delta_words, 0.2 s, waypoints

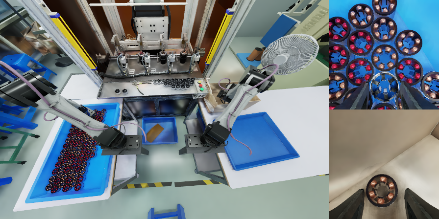R 537 670 519, 38 66 65, 86 1 -51, 46. L -587 652 286, -49 84 23, 42 0 91, 34. Camera 565, 1 88 47, 100 -1 0

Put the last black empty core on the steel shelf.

R down 4 away 6 tipaway 1 tipright 1 close 1 L down 6 tipaway 0 close 1
